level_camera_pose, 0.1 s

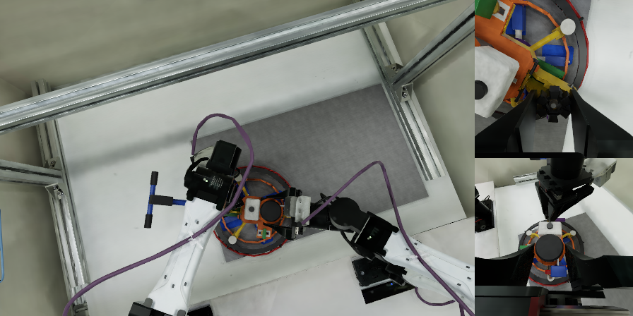R 80 805 22, -96 27 11, 11 -3 99, 62. L -30 827 32, 1 100 1, -91 2 -41, 39. Camera 956, 0 98 19, 100 0 0
R520701256404527511511497599062 L492707258501600501409502459039

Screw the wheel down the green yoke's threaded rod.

R520701256404527511511497599021 L493707258500600502400500505000
